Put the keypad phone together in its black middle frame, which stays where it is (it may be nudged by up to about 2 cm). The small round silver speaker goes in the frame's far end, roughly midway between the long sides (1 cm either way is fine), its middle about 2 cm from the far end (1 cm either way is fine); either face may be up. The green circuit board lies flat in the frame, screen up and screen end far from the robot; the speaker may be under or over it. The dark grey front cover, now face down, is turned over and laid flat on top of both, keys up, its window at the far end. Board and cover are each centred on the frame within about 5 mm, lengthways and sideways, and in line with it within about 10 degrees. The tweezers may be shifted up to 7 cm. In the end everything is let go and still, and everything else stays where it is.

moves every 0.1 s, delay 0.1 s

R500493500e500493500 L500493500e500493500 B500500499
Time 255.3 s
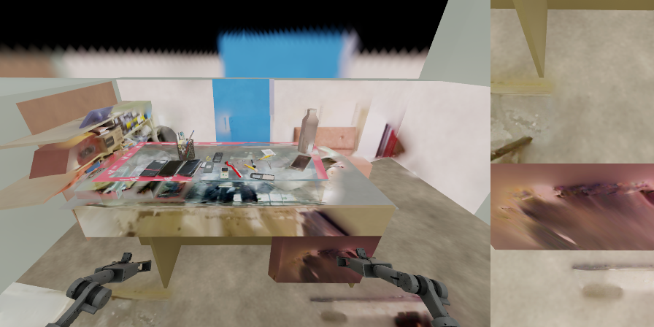C528 R608685394501568573600499500083e609630259 L387688389500569572600500501083e385630256 E500528

R498486499e499486500 L499483502e500486500
R498483499e499483500 L499480502e500483500
R499483500e500483500 L499481501e500483500
R499483500e500482500 L499480501e500482500
R499482499e500482500 L499480501e500482500
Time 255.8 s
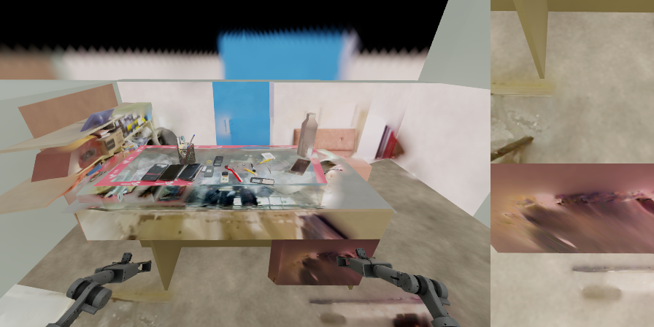C528 R608686386502568573600499499082e608632252 L387690385501570572600500499082e384632251 E500528

R499482499e500483499 L499480501e500483500
R499483500e500483500 L499480501e500483500
R499483500e499482500 L500481500e500482500
R499483499e500482499 L500481501e500482500
R499482499e500483499 L499482501e500483500
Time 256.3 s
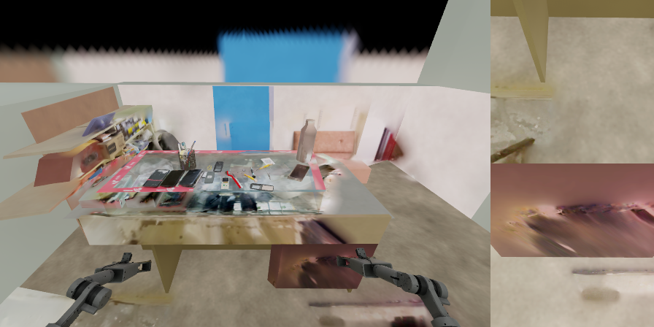C528 R608689387501568574600499499082e608635253 L387692384500569572600500500082e384635251 E500528

R499482499e499483500 L499482500e500483500
R499483500e499482500 L500481500e500482500
R499483500e500482500 L500481501e500482500
R499483499e500483499 L499481501e500483500
R499483499e500483499 L499481500e500483500
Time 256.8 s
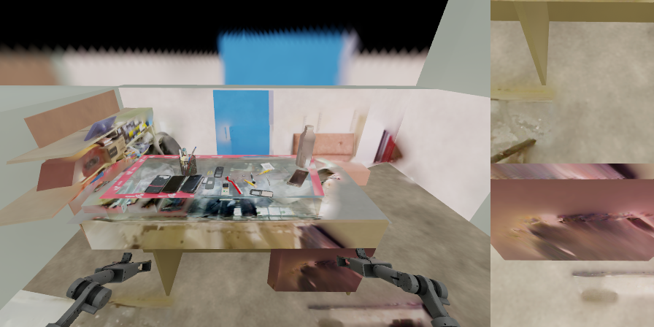C528 R612688390502568573600499499082e612633255 L391691388500569572600500500082e388633254 E500528

R499483499e500482500 L500482500e500482500
R499482499e500482500 L500482501e500482500
R499482500e500483500 L499481501e500483500
R499483500e499483500 L499481501e500483500
R499483499e499482500 L500481501e500482500
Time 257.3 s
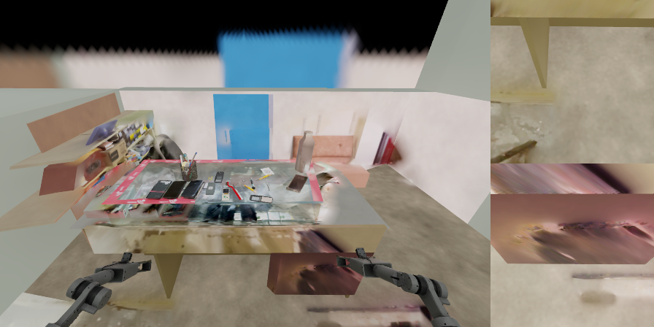C528 R612688395500568574600498501082e614635260 L391691389499569572600499502082e390634255 E500528

R499486499e500486499 L499485500e500486500
R499493500e500494500 L499492500e500494500
Re499497500 L500498500e501497500
Re499497499 Le501497500
Re499497499 Le500497500
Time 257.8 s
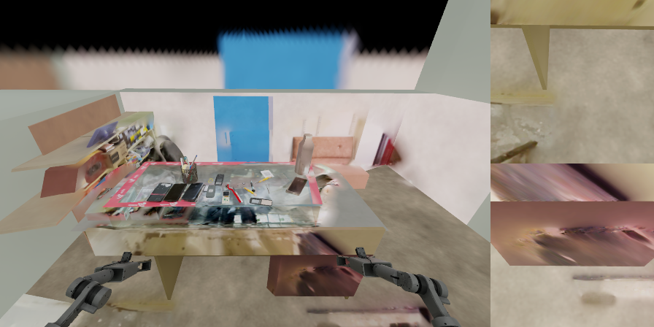C528 R607688391501568574600499499082e608635256 L387691388500569572600499500082e383634255 E500528

Re500497499 L499498501e500497500
L499498501
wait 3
R495493495498498499500 L505491498499500500500
R489486490495496498500 L510481497497500500500
R481474483492493497500 L517467494496500500500e488497510
R474464478490490497500 L523455493495500500500e485496517
R471460477490489496500e514495523 L525450493494502501500
R470459476489489495500 L527447493494501500500
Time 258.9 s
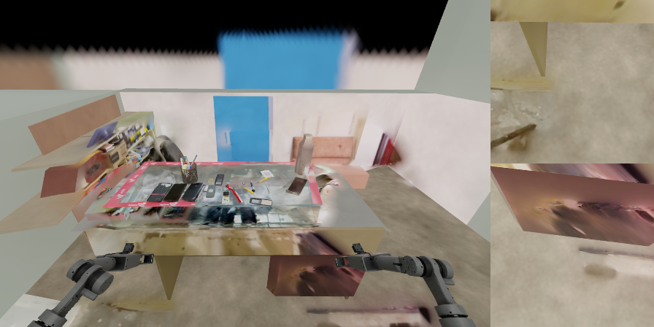C528 R597677380496579562599495513082e612632262 L394676384500576565600500501082e381633261 E500528

R470458476489488495500 L528446494495500499500
R470457478490488496500 L528446494495501499500e499481541
R470457477489488496500 L528446494494501500500e499477547
R478457476489487493500 L525445494494501501500
R484457474488487491500e527424577 L528445495495501500500
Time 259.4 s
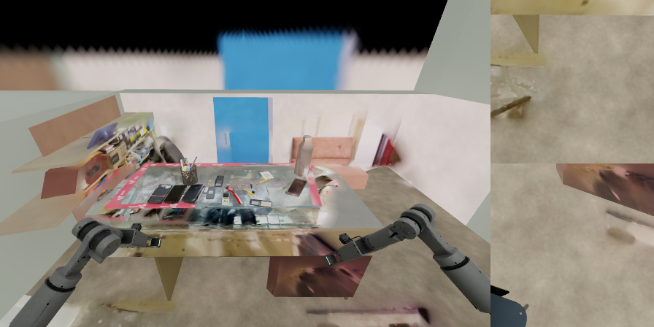C527 R580656371488591540593496536082e639612295 L410649382499584554600501501082e387626287 E500528

R476456478489487493500 L528445494495501499500
R468457478490488496500 L529446494495501499500e526468557
R468458477489489497500 L528446494495500500500e528463555
R472464480490490497500 L524452496496501500500
R475469484493491497500 L522459497497501499500
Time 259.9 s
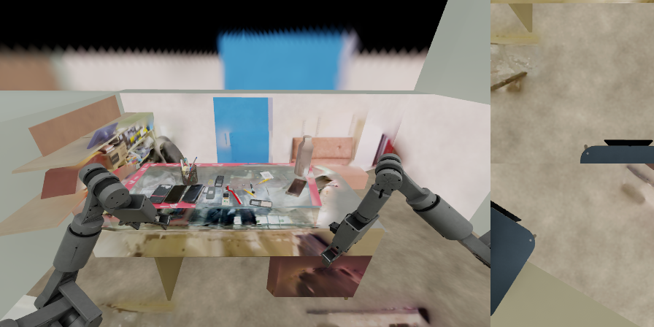C527 R568635356493599515583497556082e635589325 L424622377499590544600501500082e401612315 E500528

R482479488495494498500 L515472497497500499500
R487486493496496499500e488485513 L511480500
R494493496e497489507 L505490500e500490509
R500497500 L502497500e495495505
hold
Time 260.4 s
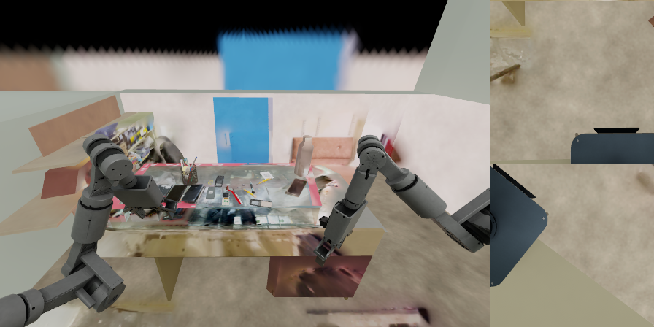C527 R560626350494600507577500564082e625582333 L430611376501591541600500500082e410603324 E500529

hold
hold
hold
E500617
E500617
E500570
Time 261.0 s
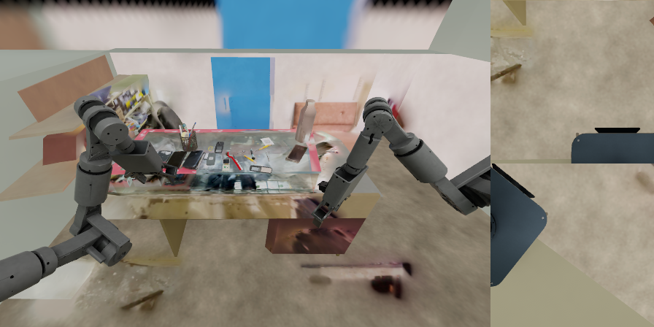C537 R560629346494600507577500564082e624585330 L429614371500591541600500500082e408605320 E500539

E500517
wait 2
B505499500
B510498500
B515498500
B517497500
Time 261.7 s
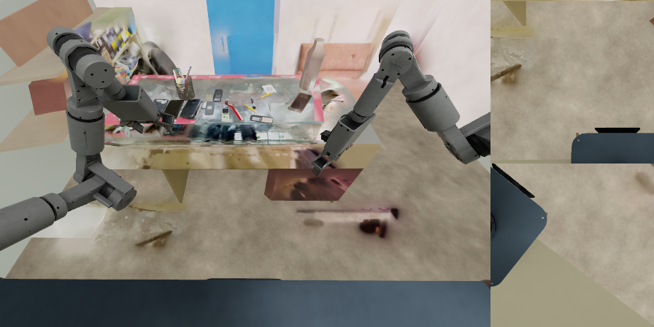C551 R562622346494600507578500563082e627578328 L432607372501591541600500499082e411598321 E500551

B518497500
B518497500
B518497500
B518497499
B518497499
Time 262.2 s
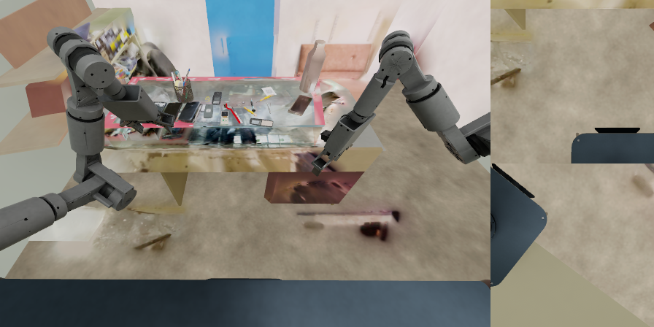C551 R560625344494600507577500563082e624581327 L430609370500591541600500500082e409601319 E500551

B518497500
B518497500
B518497500
B518497500
B518497500
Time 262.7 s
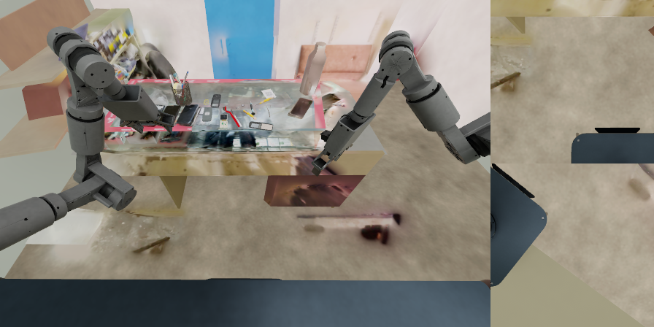C551 R559623344494600507578500563082e624579326 L429608371501591541600500499082e408599320 E500551

B517497500
B517497500
B517497500
B518497500
B518497500
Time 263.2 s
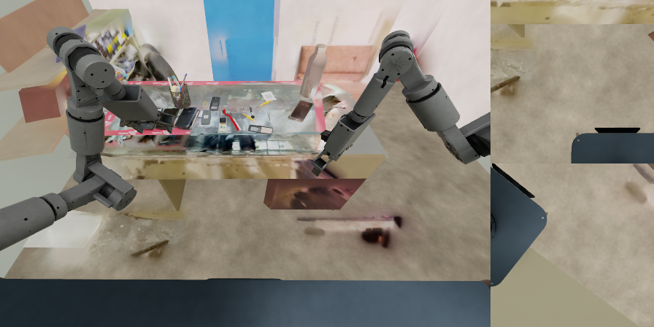C551 R562624345494600507578500563082e626580327 L432609372501591541600500499082e410601321 E500551

B518497500
B518497500
B518497500
B518497500
B518497500
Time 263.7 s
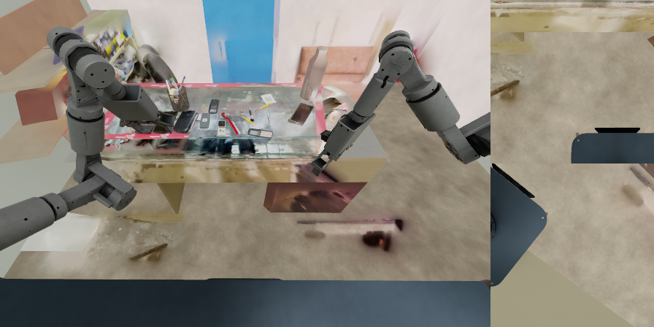C551 R558626347494600507577500563082e623582329 L428611372500591541600500500082e407602321 E500551

B518497500
B518497500
B518497500
B518497500
B518497500
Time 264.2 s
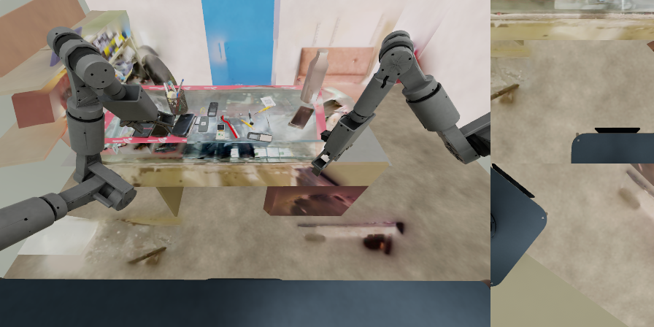C552 R560624343494600507577500564082e624580326 L429609368500591541600500500082e409600316 E500551

B518497500
B517497500
B517497500
B517497500
B518497500
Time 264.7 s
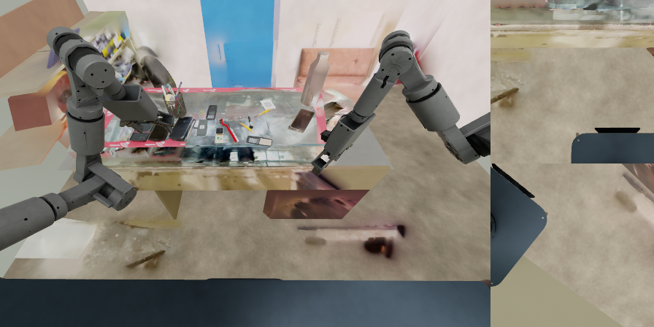C551 R560622346494600507577500564082e625578329 L429607370500591541600500501082e409598318 E500551

B518497500
B518497500
B518497500
B518497500
B518497500
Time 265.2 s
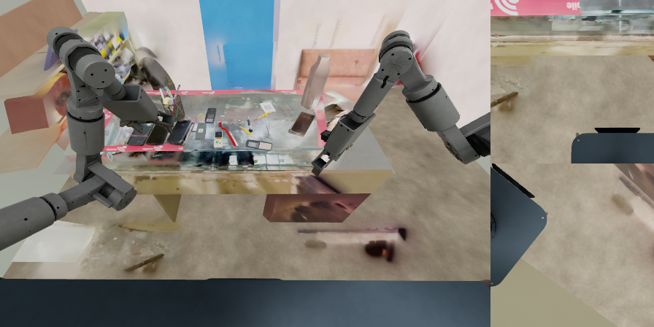C551 R560622346494600507578500563082e624578328 L430607372501591541600500499082e408599321 E500551

B518497500
B518497500
B518497500
B518497500
B518497500
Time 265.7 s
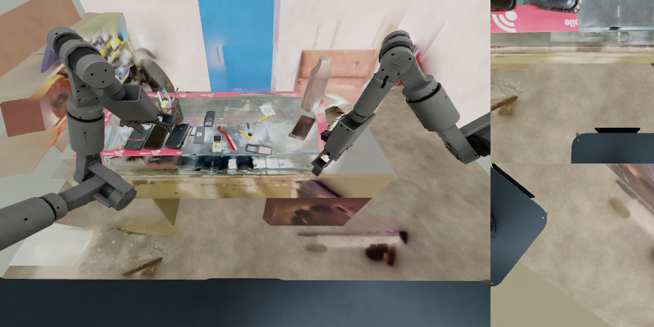C551 R564622344494600507578500563082e628578326 L434607370501591541600500499082e412599319 E500551

B518497500
B518497500
B518497500
B517497500
B517497500
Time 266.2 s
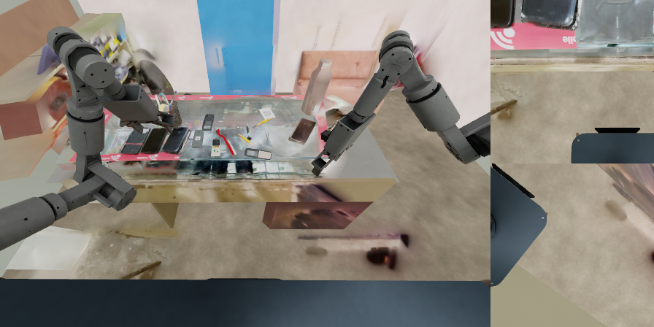C551 R559627344494600507576500565082e624583328 L428611367500591541600500502082e408603315 E500551

B517497500
B518497500
B518497500
B518497500
B518497500
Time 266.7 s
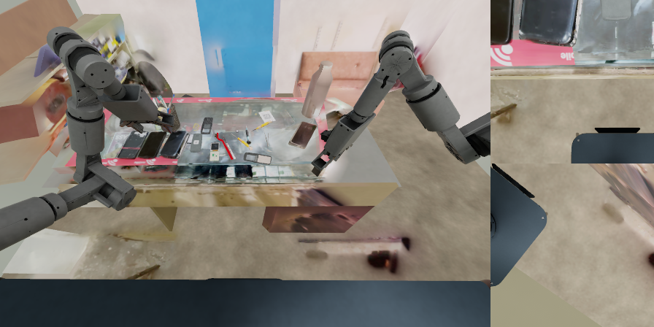C551 R563625345494600507578500563082e628581328 L433610371501591541600500499082e412601320 E500551

B518497500
B518496500
B518496500
B518497500
B518497500
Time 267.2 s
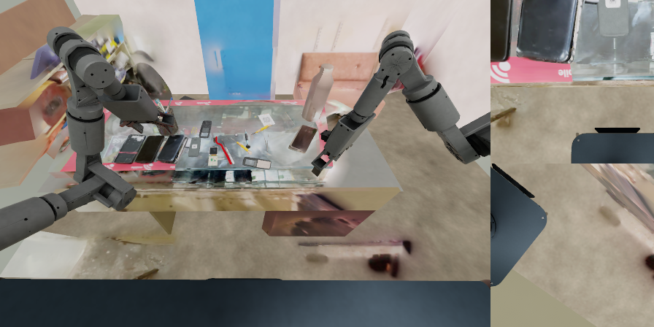C551 R562623343494600507577500564082e627579327 L431608367500591541600500501082e411599316 E500551

B518497500
B518497500
B518497500
B518497500
B517497500
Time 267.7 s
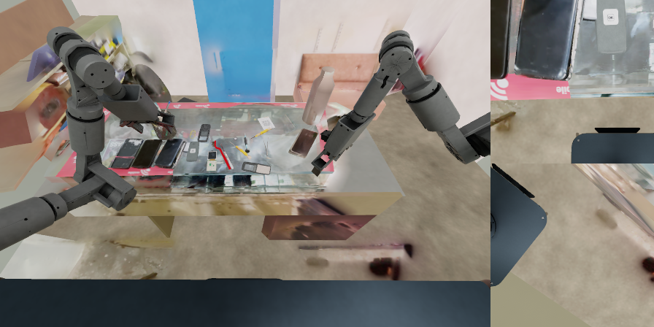C551 R561624344494600507577500564082e626580327 L431609369500591541600500500082e410600318 E500551

B517497500
B517497500
B518497500
B518497500
B518497500
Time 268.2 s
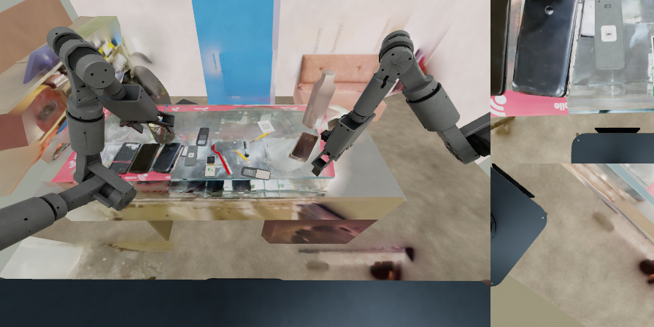C551 R559624347494600507577500563082e624580329 L429609372500591541600500499082e408601321 E500551

B518497500
B518497500
B518497500
B518497500
B518497500
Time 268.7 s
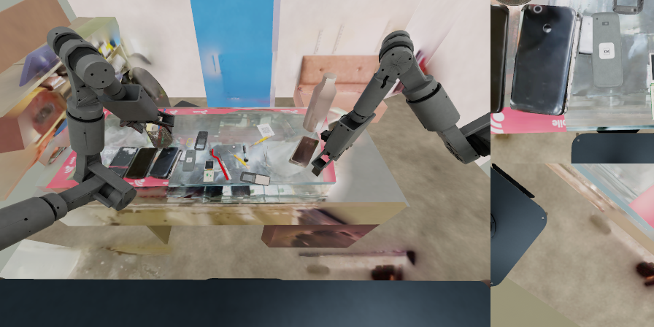C551 R563624348494600507577500563082e627580331 L433609374500591541600500500082e412601323 E500551

B518497500
B518497500
B518497500
B518497500
B518497500
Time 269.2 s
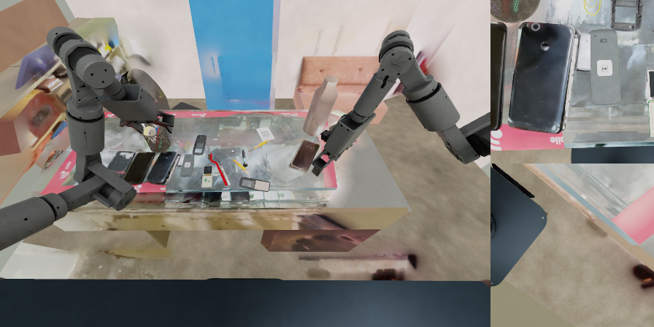C551 R561624347494600507577500564082e625580330 L430609371500591541600500500082e410600320 E500552

B517497500
B517497500
B517497500
B518497500
B518497500
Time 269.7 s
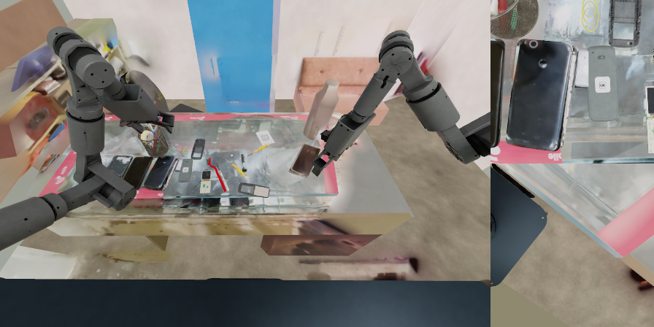C551 R562624345494600507577500564082e627580327 L432608370500591541600500500082e411600319 E500552

B518497500
B518497500
B518497500
B518497500
B518497500
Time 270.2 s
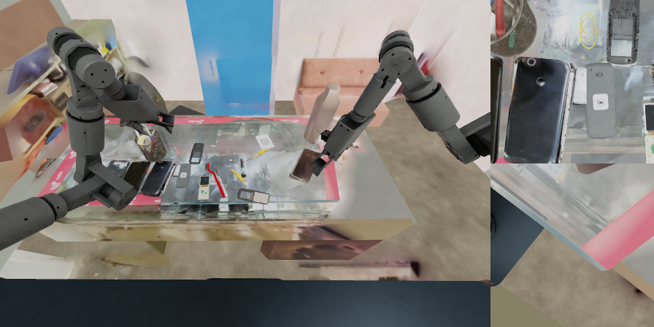C552 R559622342494600507577500564082e623578325 L428607367500591541600500500082e408599316 E500552

B518497500
B518497500
B518497500
B517497500
B517497500
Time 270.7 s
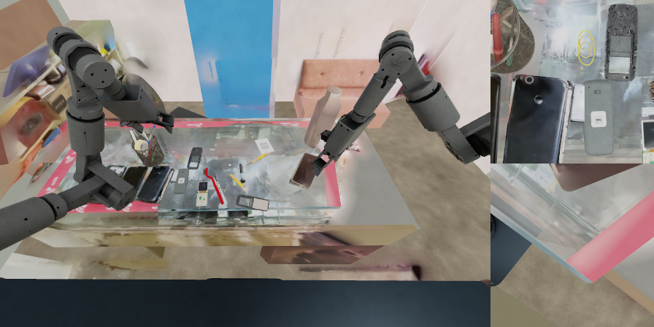C551 R563625340494600507577500564082e628581323 L433610365500591541600500500082e412601313 E500552

B513497500
B508498500
hold
hold
hold
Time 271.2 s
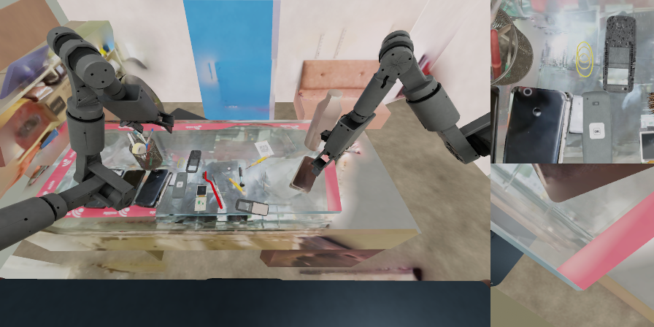C551 R563625344494600507577500564082e628581327 L433610369500591541600500500082e412602318 E500552

hold
L509505500497500500460
L518511500495500500460
L532520500493501500460
L542528500490501501479e515497499
L546531499489500501500e516494502
L546531500489500501505
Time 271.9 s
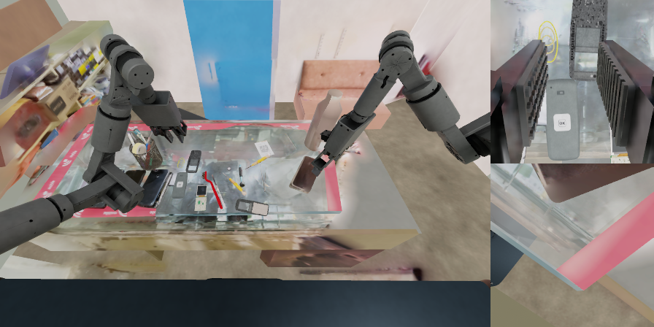C551 R563625344494600507577500564082e628581327 L447621369500596528600500500028e419601317 E500552

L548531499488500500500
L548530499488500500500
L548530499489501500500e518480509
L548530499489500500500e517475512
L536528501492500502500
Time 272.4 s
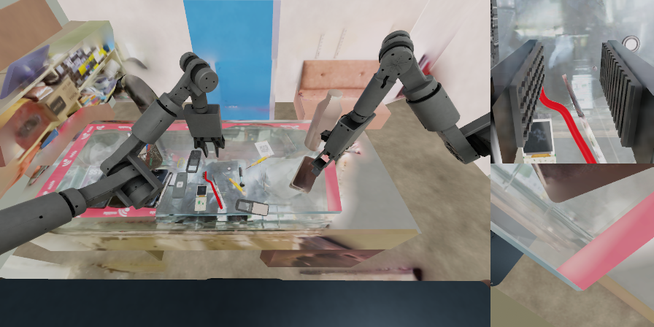C551 R563625344494600507577500564082e628581327 L475639368501600506600499500030e431595319 E500552

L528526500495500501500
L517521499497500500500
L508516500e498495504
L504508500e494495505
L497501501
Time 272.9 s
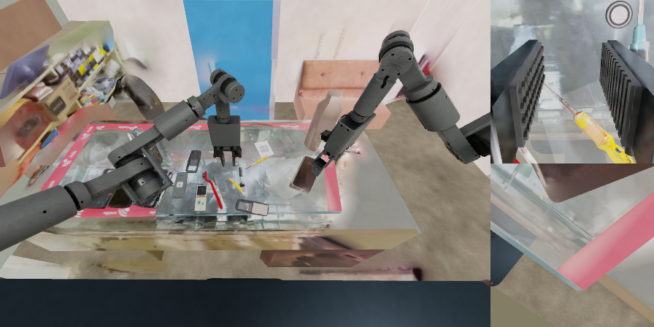C551 R563625344494600507577500564082e628581327 L486650368501600499600499500030e437589320 E500552

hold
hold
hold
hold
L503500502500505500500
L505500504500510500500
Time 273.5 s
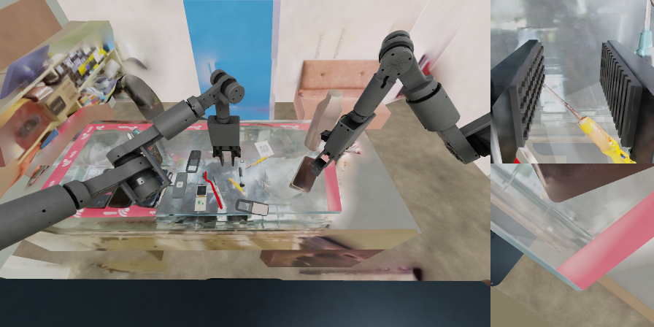C551 R563625344494600507577500564082e628581327 L486651369500600499600500499030e436588321 E500552

L507499505500515500500
L508499506500518500500e501483509
L509499506500518501500e501482509
L507498509501518501500
L508498508501518500500
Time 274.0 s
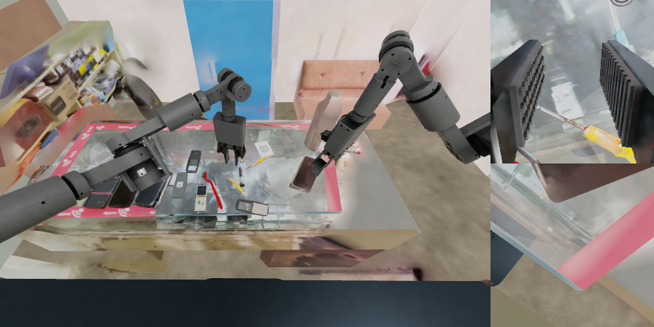C551 R563625344494600507577500564082e628581327 L490651372499600499595500468030e438582324 E500552

L509499506500518500500
L509499506500518500500
L509499506500518500500
L510499506500519500500e512481502
L510498506500519500500e514480500
